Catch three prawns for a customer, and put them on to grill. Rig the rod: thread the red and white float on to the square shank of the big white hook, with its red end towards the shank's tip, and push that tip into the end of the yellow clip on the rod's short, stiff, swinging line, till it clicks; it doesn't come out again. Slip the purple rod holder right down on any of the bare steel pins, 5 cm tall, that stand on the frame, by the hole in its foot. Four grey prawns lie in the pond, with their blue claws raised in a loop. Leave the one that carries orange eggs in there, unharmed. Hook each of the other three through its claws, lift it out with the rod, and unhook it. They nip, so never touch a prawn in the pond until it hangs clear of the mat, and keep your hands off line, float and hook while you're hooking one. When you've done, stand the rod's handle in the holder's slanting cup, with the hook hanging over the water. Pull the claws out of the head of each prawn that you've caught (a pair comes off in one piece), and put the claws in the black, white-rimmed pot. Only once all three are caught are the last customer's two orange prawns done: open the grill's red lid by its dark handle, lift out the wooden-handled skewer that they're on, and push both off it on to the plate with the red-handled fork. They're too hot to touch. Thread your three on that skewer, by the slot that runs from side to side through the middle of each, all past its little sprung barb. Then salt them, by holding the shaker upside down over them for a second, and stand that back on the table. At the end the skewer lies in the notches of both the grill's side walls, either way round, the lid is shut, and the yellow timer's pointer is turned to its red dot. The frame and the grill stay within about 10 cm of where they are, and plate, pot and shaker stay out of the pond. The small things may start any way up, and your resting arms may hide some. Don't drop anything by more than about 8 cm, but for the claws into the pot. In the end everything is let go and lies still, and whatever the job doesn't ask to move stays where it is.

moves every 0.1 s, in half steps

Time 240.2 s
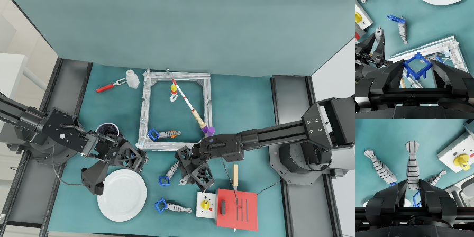C568 R507687265478594472557489419019 L471661285535594504421527555046

R495494496524488515490 L438518545494474525490
R495514496517490512490 L438518545494474525490
R493534498510494510490 L434518545492472526490
R494540499505496506490 L439518542493474523490
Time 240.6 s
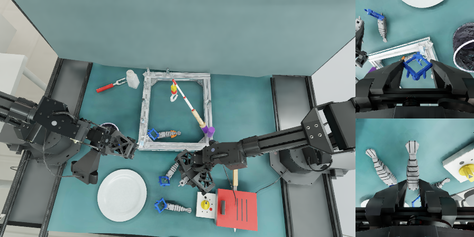C568 R507692264475595480560499420019 L459661293523597504412519543046

R499542498 L437518543494472525490
R496532498 L431518545493472528490
R496526498 L439518542494474525490
R500514497 L440516541494476525490
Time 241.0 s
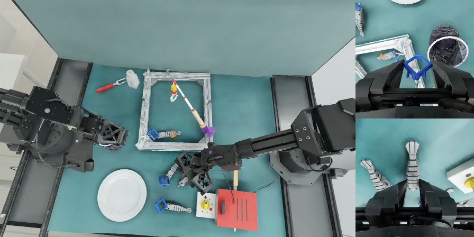C568 R507698264475595480561499421019 L448661300511599503405510528046

L442518537494476525490
L446518534494478525490
R498498497 L456516528495482519490
R499498498502498503518 L469528519497488515490
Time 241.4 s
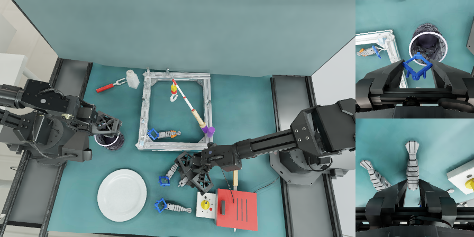C568 R506698264474594480561500421021 L440661305502600501402502517046

R499498498501498502518 L480534513497492512490
R500498497501498502512 L488536507497496510490
L490534507497496510490
R498496497 L491532504497496510490
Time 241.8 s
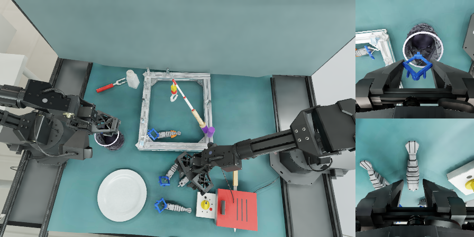C568 R506699264474595480561500421035 L438664306501600500401500515046

R499496498 L491534504499494511490
R499494496 L491534504499496511490
R499496498 L492534506499496511490
L494528505497496510490
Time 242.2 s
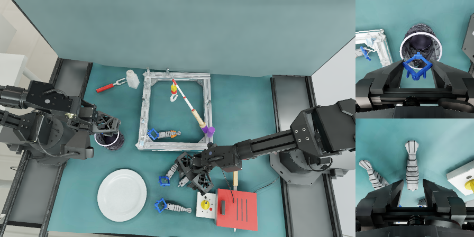C568 R506699264474595480561500421035 L437667307499600500401499514046

R499494498 L494522502499496508490
L494520502499498508490
R497494500 L496518501499498508490
R497496500 L496518501499498508490
R497496500 L496518501499498508490
R499496498 L497518502499496508490
R497496500 L497518500499498508490
R497494500 L496518501499498508490
R497496500 L494518502499498508490
R499494498 L496518501499498508490
R497496500 L496518501499496508490
R497496500 L496518501499496508490
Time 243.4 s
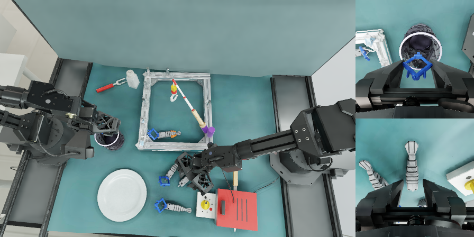C568 R507699264474595480561500421035 L437667307499600500401499514046

R497496500 L497518502499498508521
R497494500 L496518501499498508521
R499496498 L494518502499498508514
R497494500 L496518501499498508500
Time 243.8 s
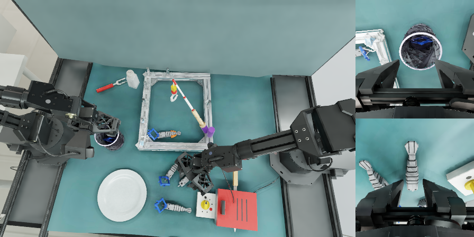C568 R507699264474595480561500421035 L437667307499600500401499514065

R497496500 L496518501499496508500
L496518501499498508500
R496494498 L497516502499498508500
R498494501 L496516501499498508500
R497496500 L497516502499496508500
R497496500 L497518502499498508500
R499496498 L498516501499498508500
R497494500 L497516502499498508500
R497494500 L496518501499498508500
R498496501 L498516501499498508500
R497494500 L496516501499498508500
R497494500 L497518502499496508500
R499496498 L496518501499498508500
R499496498 L497516502499498508500
R499496498 L497516502499498508500
R499496498 L496518501499498508500
R499496498 L496518501499498508500
R499496498 L497516502499498508500
R499496498 L496516501499498508500
R504462505 L496488501499496508500
R509430508 L496458501499498508500
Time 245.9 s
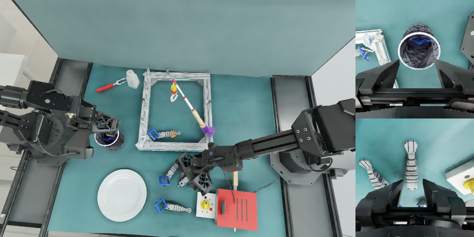C568 R507697264475595480562500421035 L436666307498600500401498514065

R492420519498492501500 L501462502499498506500
R473430528498482501500 L506484501
R454452538500478503500 L507500500
R448470540498480504500 L507504500
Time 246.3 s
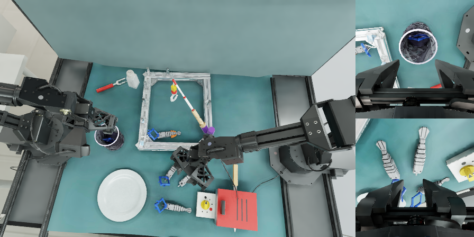C568 R504687267477595477571500429035 L435661307498600500401498514065

R450486533498482501500 L506506501
R458494527498486501500 L507504500
R466498521498490501500 L507506500
R471504517498492501500 L507506500
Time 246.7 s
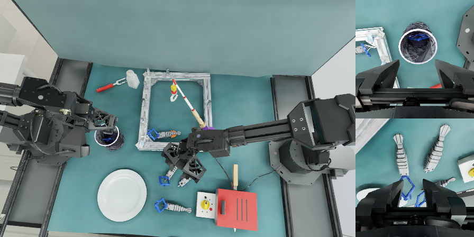C568 R498687270480595475577499437035 L435661307498600500401498514065

R477508515 L507506500
R477504513498496501500 L506506501
R477502513500496503500 L508506501
R477502513500496503500 L507506500
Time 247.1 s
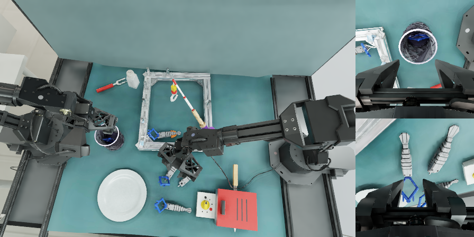C568 R496688270481595474580499440035 L435661307498600500401498514065

R478502514500496503500 L507506500
R483500513 L506506501
R489496511 L507506500
R490494510 L506506501498498504500
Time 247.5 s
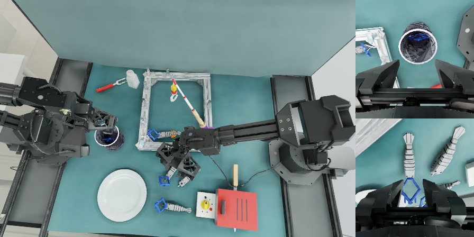C568 R495689271482595473581499441035 L435661307498600500401498514065

R490494510 L507508500
R490494510 L507506500
R490494510 L507506500
R492494509 L507506500
R490492510 L507506500498498504500
R490492510 L507506500
R490496510 L506508501499498506500
R490494510 L508506501
R492494509 L507506500498498504500
R490494510 L506508501498498504500
R486510508 L506508501499498506500
R479522506 L506508501499498506500
R478526507 L506508501498498504500
R478522504 L506508501498498504500
